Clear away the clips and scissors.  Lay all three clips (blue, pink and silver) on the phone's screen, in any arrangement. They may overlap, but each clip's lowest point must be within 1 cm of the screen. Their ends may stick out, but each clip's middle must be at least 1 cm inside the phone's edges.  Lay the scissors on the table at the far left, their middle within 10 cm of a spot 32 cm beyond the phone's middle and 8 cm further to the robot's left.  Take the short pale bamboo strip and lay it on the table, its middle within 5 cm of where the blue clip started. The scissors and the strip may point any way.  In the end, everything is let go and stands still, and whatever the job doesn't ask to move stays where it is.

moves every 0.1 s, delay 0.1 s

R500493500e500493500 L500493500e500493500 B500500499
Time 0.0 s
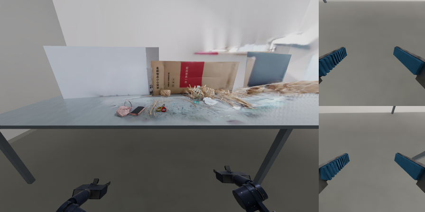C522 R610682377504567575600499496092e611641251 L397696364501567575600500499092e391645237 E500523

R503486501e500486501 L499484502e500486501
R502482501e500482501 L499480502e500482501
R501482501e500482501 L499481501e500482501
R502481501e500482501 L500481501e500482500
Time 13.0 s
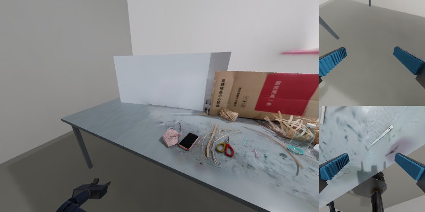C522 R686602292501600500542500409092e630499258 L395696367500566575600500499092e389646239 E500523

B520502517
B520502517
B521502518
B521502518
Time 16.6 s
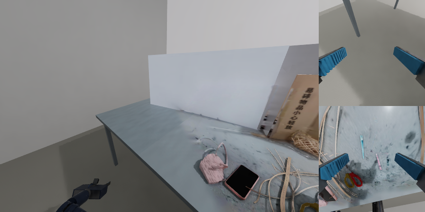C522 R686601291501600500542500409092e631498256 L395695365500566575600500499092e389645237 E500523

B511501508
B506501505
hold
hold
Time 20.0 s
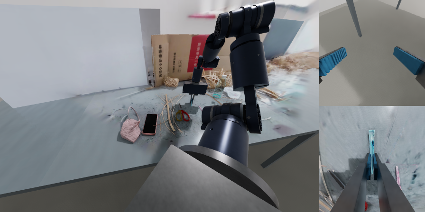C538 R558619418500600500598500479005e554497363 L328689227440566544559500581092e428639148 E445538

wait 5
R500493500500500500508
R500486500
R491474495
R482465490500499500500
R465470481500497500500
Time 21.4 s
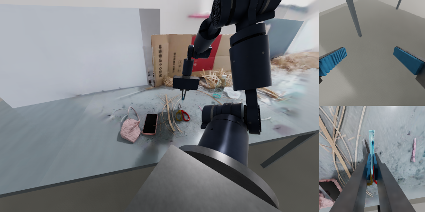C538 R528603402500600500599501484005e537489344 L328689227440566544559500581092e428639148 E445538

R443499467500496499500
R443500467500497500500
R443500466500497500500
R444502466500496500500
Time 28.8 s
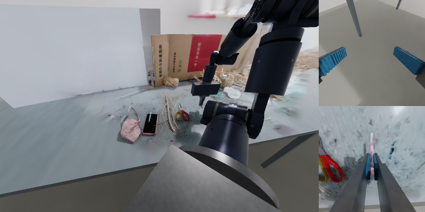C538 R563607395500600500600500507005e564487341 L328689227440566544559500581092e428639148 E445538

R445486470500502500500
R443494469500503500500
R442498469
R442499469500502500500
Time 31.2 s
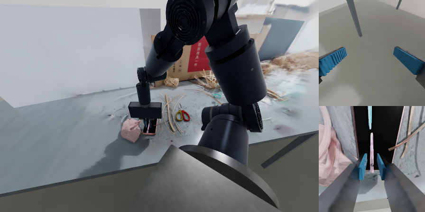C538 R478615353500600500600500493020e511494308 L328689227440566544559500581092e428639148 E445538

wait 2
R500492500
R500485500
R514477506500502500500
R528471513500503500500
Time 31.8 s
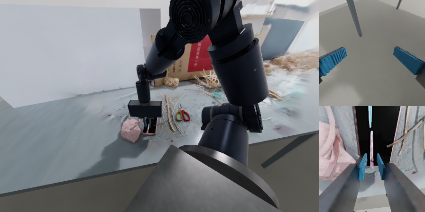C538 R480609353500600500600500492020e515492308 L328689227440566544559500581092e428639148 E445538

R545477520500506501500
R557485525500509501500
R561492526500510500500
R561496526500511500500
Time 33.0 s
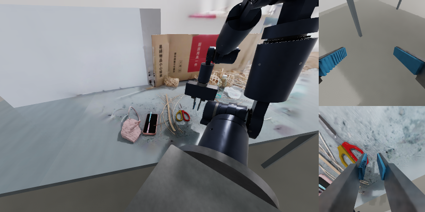C538 R563602378500600500581500441020e553482323 L328689227440566544559500581092e428639148 E445538

R567500502500515500500
R567500500500516500500
R567500498500516500505
R568500496500515500505
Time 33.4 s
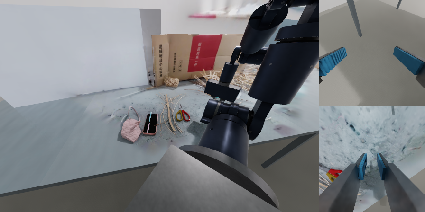C538 R588602378500600501567500426024e564483327 L328689227440566544559500581092e428639148 E445538

R568500496500514500500
R567501496500514501500
R567501496499514501500
R567501496499514500500
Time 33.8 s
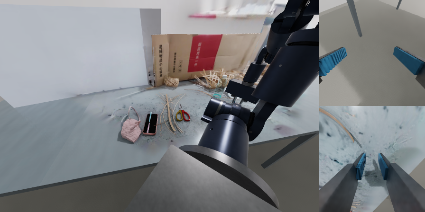C538 R618602376500600500550500413025e579487331 L328689227440566544559500581092e428639148 E445538

R567501496500513500500
R566501497500511500500
R565502497500510501500
R566503496500510501500
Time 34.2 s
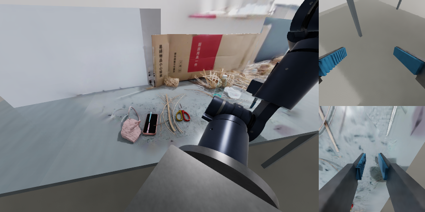C538 R651602373501600500532500405025e597497336 L328689227440566544559500581092e428639148 E445538

R556504497500508500500
R546505498500505500500
R526508499500503501500
R509512500
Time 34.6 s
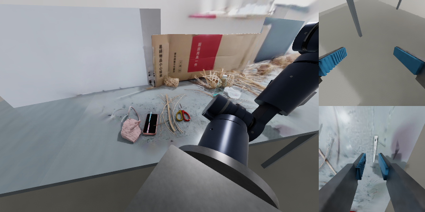C538 R667604371501600500525500403025e607506339 L328689227440566544559500581092e428639148 E445538

R503507500
hold
hold
hold
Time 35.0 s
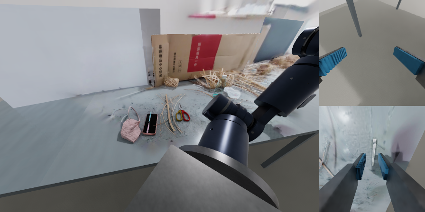C538 R667606372500600500526500403025e609508340 L328689227440566544559500581092e428639148 E445538

R498506498500501500500
R496512496500502500500
R496522495500504500500
R497531496500504500500
R498524498
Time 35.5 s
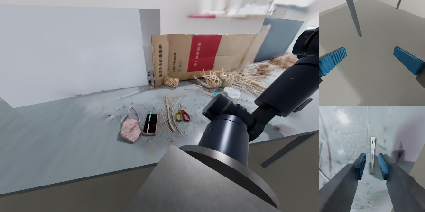C538 R666614370500600500521500402025e609509340 L328689227440566544559500581092e428639148 E445538

R499515500
R500507500
hold
hold
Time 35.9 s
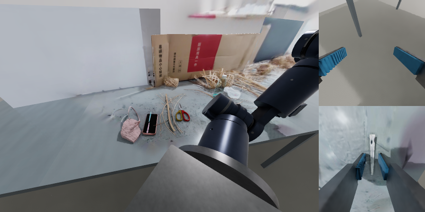C538 R666618370500600500521500402025e611510340 L328689227440566544559500581092e428639148 E445538

hold
R500501500500500500496
R500502500
R500502500500500500492
R500502500500500500493
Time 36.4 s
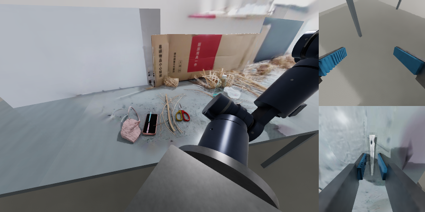C538 R666619370500600500521500402018e611510340 L328689227440566544559500581092e428639148 E445538

R500501500500500500482
R500500500500500500484
hold
hold
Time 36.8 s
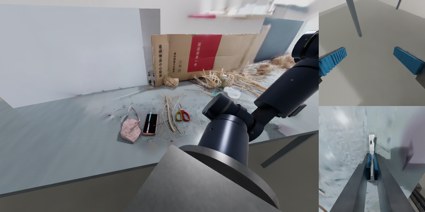C538 R666619370500600500521500402005e610510340 L328689227440566544559500581092e428639148 E445538

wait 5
R500493500500500500508
R500487500
R491476500500499500500
R482467501500497499500
R463470503500494499500
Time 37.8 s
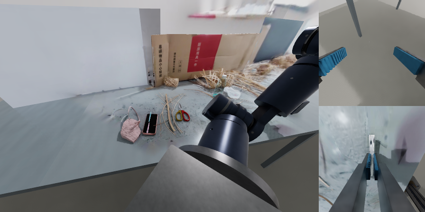C538 R662610370501600500523500403006e605505339 L328689227440566544559500581092e428639148 E445538

R447476504500492500500
R440484504500490500500
R438491504500489499500
R437496504500488499500
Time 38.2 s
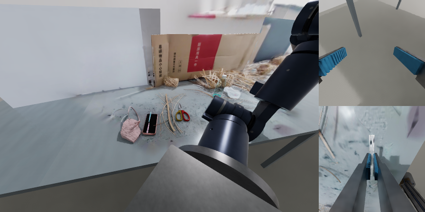C538 R633604373500600500538500408006e588492334 L328689227440566544559500581092e428639148 E445538

R437498504500487500500
R437499504500486500500
R437499504500486500500
R437499505500486499500
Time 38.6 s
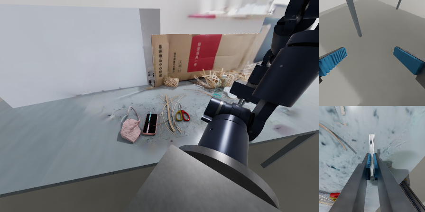C538 R609603375500600500554500416006e575486330 L328689227440566544559500581092e428639148 E445538

R437499505500485499500
R437499504500484500500
R437500504500484500500
R437500503500484500500
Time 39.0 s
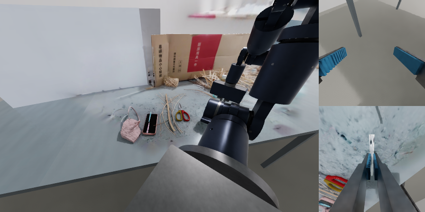C538 R579603378500600500574500433006e560483327 L328689227440566544559500581092e428639148 E445538

R437500501500484500500
R436500500500484500500
R436499499500484499500
R437500498500485499500
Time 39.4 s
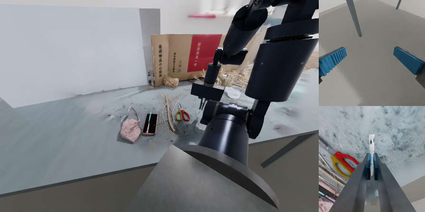C538 R551603379500600500588500452006e548482325 L328689227440566544559500581092e428639148 E445538

R437500497500485500500
R437500495500485500500
R437500494500486500500
R437500493500487500500
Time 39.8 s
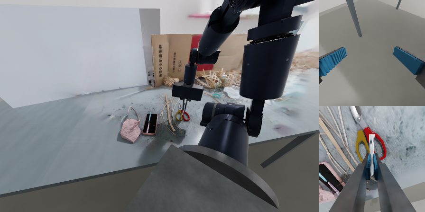C538 R527603378500600500595500470006e536484323 L328689227440566544559500581092e428639148 E445538

R437501492500488500500
R437503492500489499500
R437505492499490499500
R443512492499491500500
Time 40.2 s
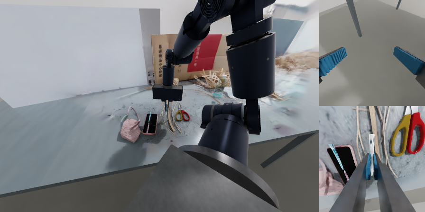C538 R497605376500600500599500487005e522488323 L328689227440566544559500581092e428639148 E445538

R450518493500493500500
R470522496500496500500
R487524498
R496517499
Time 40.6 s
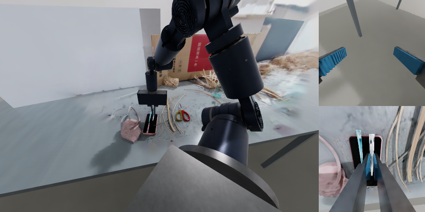C538 R485613375500600501600500493005e513493325 L328689227440566544559500581092e428639148 E445538

R500510499
R500504500
hold
hold
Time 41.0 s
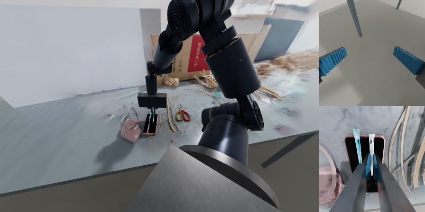C538 R485615375500600500600500492005e512494327 L328689227440566544559500581092e428639148 E445538

hold
R500500500500500500515
R500500500500500500515
R500499500500500500505
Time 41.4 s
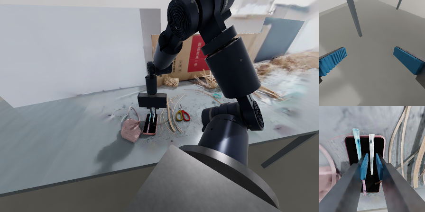C538 R485615375500600500600500492020e512494327 L328689227440566544559500581092e428639148 E445538

hold
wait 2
R500494500
R501487500
R510476502500501500500
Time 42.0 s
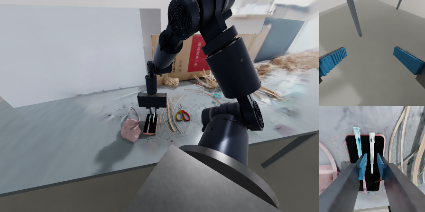C538 R485613374499600499600500493020e514492325 L328689227440566544559500581092e428639148 E445538

R520467504500503500500
R538471507500505500500
R554478510500507500500
R561486511500509500500
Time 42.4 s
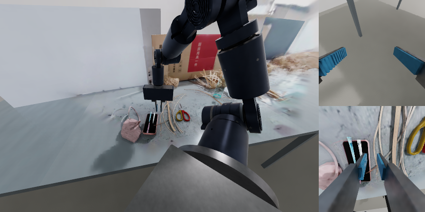C538 R501601377500600500599500486020e523488322 L328689227440566544559500581092e428639148 E445538

R562493511500510500500
R562497511500512500500
R563499511500512500500
R562499511500512500500
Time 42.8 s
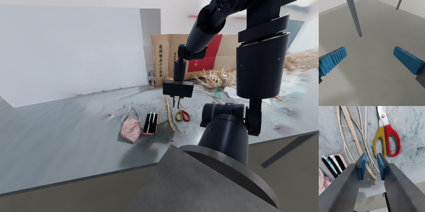C538 R531599381500600500595500468020e539483324 L328689227440566544559500581092e428639148 E445538

R562499511500513501500
R563500511500514501500
R563501511500514500500
R563500511500514500500
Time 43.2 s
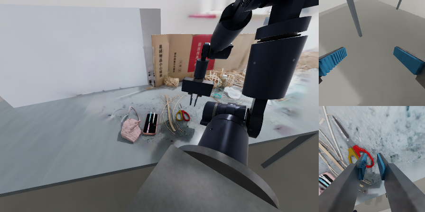C538 R559599386500600500586500449020e552483329 L328689227440566544559500581092e428639148 E445538

R563500511500514500500
R562500511500513500505
R563500511500513500505
R563500511500513500500
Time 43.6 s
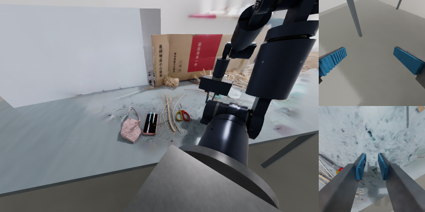C538 R586599390500600501574500433025e564485335 L328689227440566544559500581092e428639148 E445538

R562501511500513500500
R562501512500512501500
R562501514499512501500
R561501517499511500500
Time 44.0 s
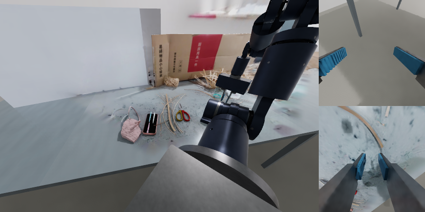C538 R610599395500600500562500422025e576490343 L328689227440566544559500581092e428639148 E445538

R560501519500509500500
R557501525500508500500
R554502530500508501500
R543504527500504501500
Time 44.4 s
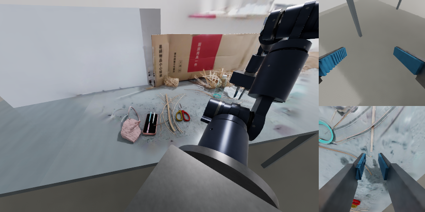C538 R635599405501600501552500415025e590502353 L328689227440566544559500581092e428639148 E445538

R533505524
R519506515
R508510506
R503506502
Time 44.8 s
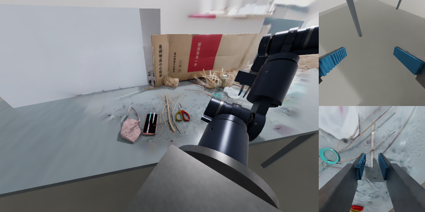C538 R645601412500600501551500414025e599513360 L328689227440566544559500581092e428639148 E445538

hold
hold
hold
R495503497500501500500
R491507494
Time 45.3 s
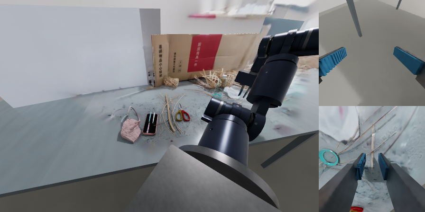C538 R644603411500600500551500414025e598512360 L328689227440566544559500581092e428639148 E445538

R484516489500501500500
R477525485500502500500
R483528490
R492529495500501499500
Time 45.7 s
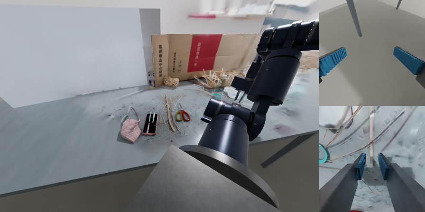C538 R637612407500600501549500413025e595509358 L328689227440566544559500581092e428639148 E445538

R497522498
R499513499
R500506500
hold
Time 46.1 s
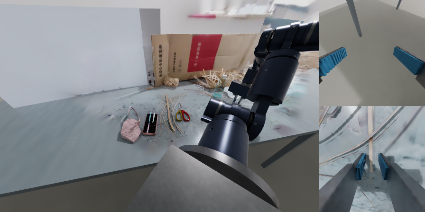C538 R637618406501600500548500412025e595509359 L328689227440566544559500581092e428639148 E445538

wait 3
R500501500
R499503501
R499503501500500500491
R499503501500500500491
